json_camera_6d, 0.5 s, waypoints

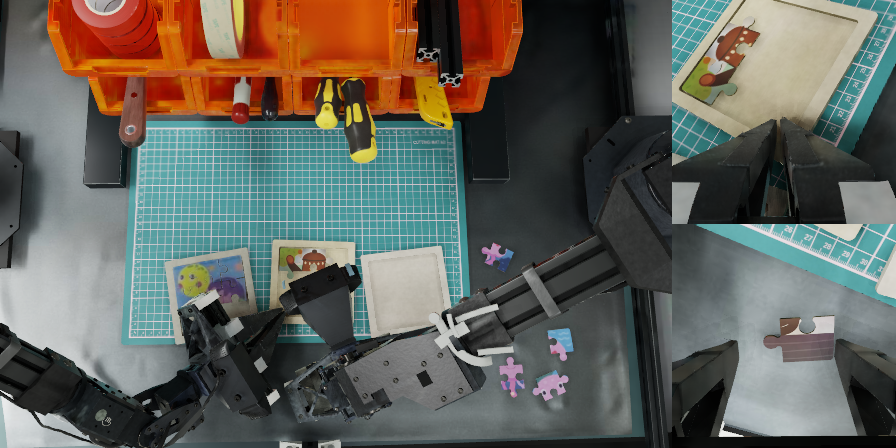R 18 185 743, -3 20 98, 92 -38 11, 51. L -79 118 761, 63 -45 63, 49 86 13, 0. Camera 790, 3 -19 -98
{"right": {"position": [0.018, 0.185, 0.743], "rotation": [-0.397, -0.902, 0.167, 0.917, -0.384, 0.107], "gripper": 0.051}, "left": {"position": [-0.079, 0.118, 0.761], "rotation": [0.606, -0.223, -0.764, 0.487, 0.863, 0.134], "gripper": 0.000}}

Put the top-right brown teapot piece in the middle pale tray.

{"right": {"position": [0.026, 0.188, 0.759], "rotation": [-0.428, -0.889, 0.162, 0.903, -0.418, 0.097], "gripper": 0.051}, "left": {"position": [-0.081, 0.116, 0.765], "rotation": [0.614, -0.230, -0.755, 0.491, 0.860, 0.137], "gripper": 0.000}}
